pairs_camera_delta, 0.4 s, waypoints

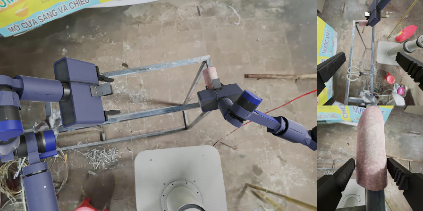R 216 -71 987, -1 -40 92, 97 -21 -9, 48. L -123 -24 667, 53 3 84, 21 96 -17, 81. Camera 1952, 0 -18 -98

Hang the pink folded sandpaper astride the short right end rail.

R: position x=+0 y=+0 z=+2 rotation rx=+0.1 ry=-0.1 rz=+0.0 grip=+23 | L: position x=+0 y=+0 z=+0 grip=+1
